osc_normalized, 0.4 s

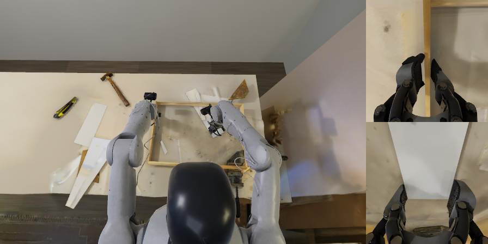R 556 -144 13, 3 1 -100, 48 -88 0, 71. L 636 218 34, 40 -2 -92, -3 -100 1, 9. Camera 40 21 1161, 44 2 -90, 3 -100 -1

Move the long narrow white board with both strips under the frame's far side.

[-0.027, 0.028, 0.036, 0.006, 0.001, 0.025, -0.50, -0.021, 0.024, 0.034, -0.003, 0.003, -0.007, 0.20]
